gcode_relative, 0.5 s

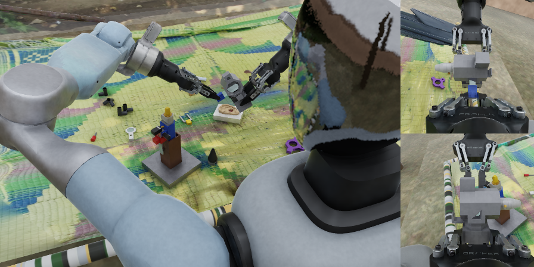R 499 -97 281, -5 76 -64, 95 -16 -27, 43. L 515 -31 297, -29 -80 -53, -95 16 27, 16. Camera -243 272 883, 71 -24 -66, -32 -95 0

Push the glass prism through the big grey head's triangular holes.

T1 G91 G1 X0.4 Y-0.3 Z0.1 A0.0 B0.0 C0.0 S0.0
T2 G91 G1 X-0.4 Y-10.4 Z5.5 A0.0 B0.0 C0.0 S0.0
